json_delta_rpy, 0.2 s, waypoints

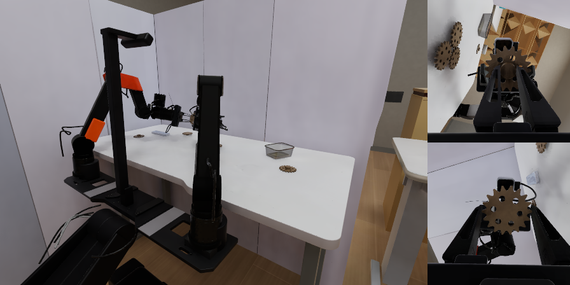R 401 53 129, 48 87 -12, -27 2 -96, 60. L 403 78 129, 39 -91 -12, 30 0 96, 19. Camera -358 -608 306, 78 56 -28, 58 -81 0

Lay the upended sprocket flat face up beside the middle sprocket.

{"right": {"position": {"x": -0.8, "y": 0.6, "z": -0.1}, "rotation": {"roll": 0.0, "pitch": 0.0, "yaw": -0.1}, "grip": 0.47}, "left": {"position": {"x": -0.6, "y": -0.6, "z": 0.1}, "rotation": {"roll": 0.3, "pitch": 0.4, "yaw": -0.4}, "grip": 0.36}}
